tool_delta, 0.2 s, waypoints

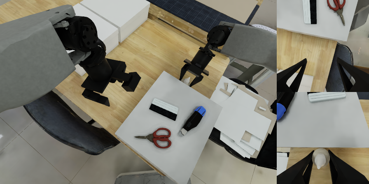R 228 512 281, -36 78 -51, -81 1 58, 39. L -47 409 191, 28 95 -13, -41 0 -91, 88. Camera 578, 7 90 42, 100 -8 0

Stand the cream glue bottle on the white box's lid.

R514501458499500501461 L500500500500500500501
